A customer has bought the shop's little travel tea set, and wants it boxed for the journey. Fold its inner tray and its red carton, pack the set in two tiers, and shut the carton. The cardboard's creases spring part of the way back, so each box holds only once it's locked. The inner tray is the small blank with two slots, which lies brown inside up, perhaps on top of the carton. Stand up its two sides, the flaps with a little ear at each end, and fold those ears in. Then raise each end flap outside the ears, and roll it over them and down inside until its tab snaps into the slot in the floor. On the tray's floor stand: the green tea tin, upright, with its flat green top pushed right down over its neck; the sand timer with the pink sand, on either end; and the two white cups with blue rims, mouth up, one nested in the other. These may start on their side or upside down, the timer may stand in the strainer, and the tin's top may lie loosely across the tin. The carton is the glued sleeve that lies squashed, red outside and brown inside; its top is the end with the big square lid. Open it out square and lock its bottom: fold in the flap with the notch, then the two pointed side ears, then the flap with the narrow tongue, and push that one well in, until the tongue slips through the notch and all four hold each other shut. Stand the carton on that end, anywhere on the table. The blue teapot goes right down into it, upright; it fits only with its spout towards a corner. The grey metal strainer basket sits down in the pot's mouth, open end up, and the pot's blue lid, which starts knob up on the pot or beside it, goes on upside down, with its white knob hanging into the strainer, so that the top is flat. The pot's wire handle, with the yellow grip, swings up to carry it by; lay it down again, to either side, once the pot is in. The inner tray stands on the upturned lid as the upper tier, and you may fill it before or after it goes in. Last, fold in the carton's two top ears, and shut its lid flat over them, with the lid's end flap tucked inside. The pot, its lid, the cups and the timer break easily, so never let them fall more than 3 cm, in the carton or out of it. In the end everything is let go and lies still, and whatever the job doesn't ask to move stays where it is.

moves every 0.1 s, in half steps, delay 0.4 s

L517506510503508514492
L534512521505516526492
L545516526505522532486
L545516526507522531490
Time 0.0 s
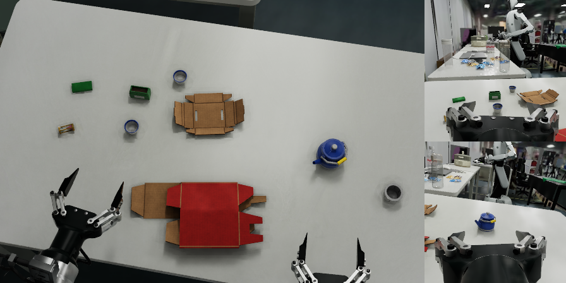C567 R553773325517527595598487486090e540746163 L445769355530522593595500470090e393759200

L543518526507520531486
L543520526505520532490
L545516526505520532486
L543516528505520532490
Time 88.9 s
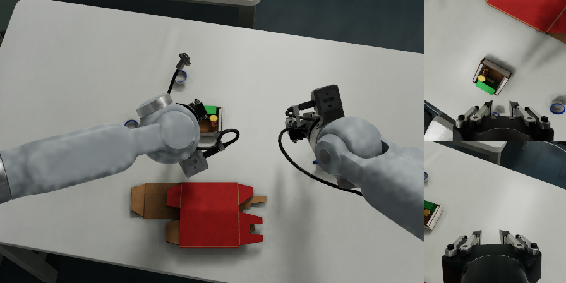C567 R540777385485583554596500527032e601672282 L484780390504587549412526460028e399692318

L466504501482472480506
L466504501484472479506
L466504499484472479500
L466504499482472480500
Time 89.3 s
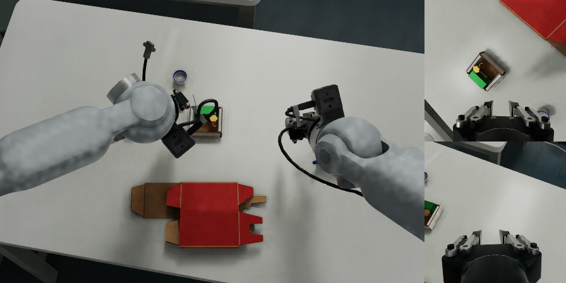C567 R540777385485583554596500527032e601672282 L477780389508592538426531440029e393695315

L468504499482472482500
L466502499482472482500
L468504499482472480500
L464504502482470480506
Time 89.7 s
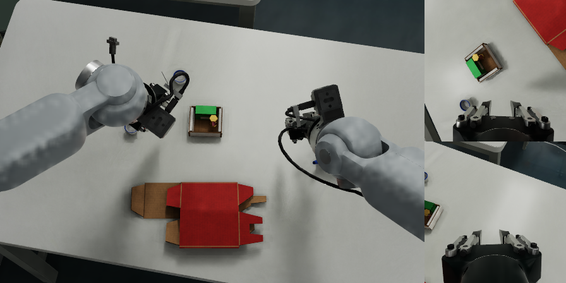C567 R540777385485583554596500527032e601672282 L471780389515594529444532424034e387698312

L464504500482472480506
L466504499482472480506
L464504500482472482500
L466504499482472482500
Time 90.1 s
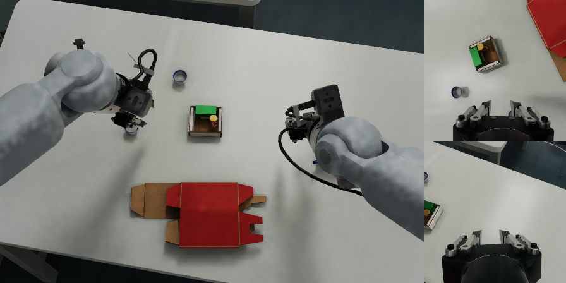C567 R540777385485583554596500527032e601672282 L465781389524595521465528411035e382701308

L466504499482472480500
L468504499484474481500
L472506499487478485500
L480504500489482487500
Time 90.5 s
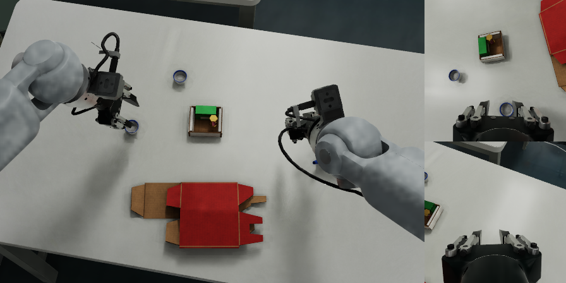C567 R540777385485583554596500527032e601672282 L458781389534593514487520403041e378704304

L488502499493490493500
L488502499493492495506
L490502499491490493506
L484504500491486491505
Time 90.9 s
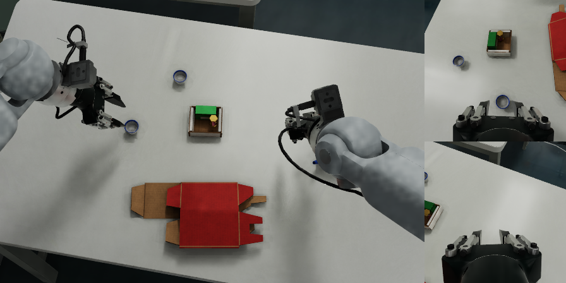C567 R540777385485583554596500527032e601672282 L453781388543590511505510401041e374707301

L482504500491486491500
L486504499493490493500
L494502499498496496500
Le496492500
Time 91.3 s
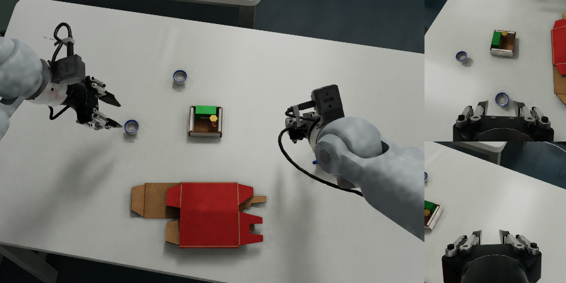C567 R540777385485583554596500527032e601672282 L450781388547587509513503401047e373708300

Le498490502
hold
hold
hold
